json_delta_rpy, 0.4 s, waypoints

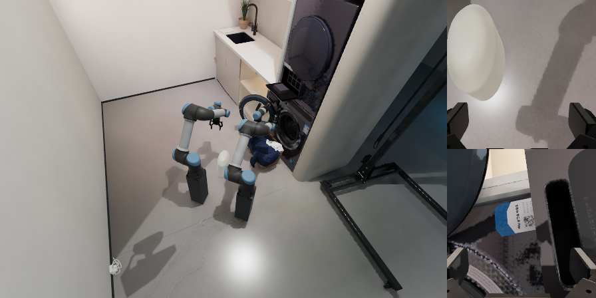R 922 -191 719, 95 -26 -15, 8 -24 97, 85. L 580 300 499, -40 -7 -91, -17 99 0, 85. Camera -968 -424 2073, 62 25 -74, 38 -93 0

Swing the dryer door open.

{"right": {"position": {"x": -95.2, "y": -22.5, "z": 104.5}, "rotation": {"roll": -12.0, "pitch": -1.9, "yaw": 2.8}}, "left": {"position": {"x": -0.1, "y": 0.0, "z": 0.0}, "rotation": {"roll": 0.0, "pitch": -0.1, "yaw": 0.0}}}
